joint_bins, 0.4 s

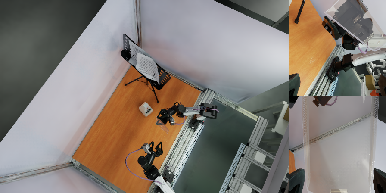R joints 21 83 26 82 -43 -52, 292 -76 306, 39 86 32, 20 -42 89, 75. L joints -18 63 53 -22 63 -27, 221 75 301, 8 -97 -25, -52 -25 82, 92. Camera 284 131 1734, 13 -21 -97, -86 -51 0

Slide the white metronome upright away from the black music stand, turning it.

111 95 96 119 143 174 195 84 138 119 164 41 133 255
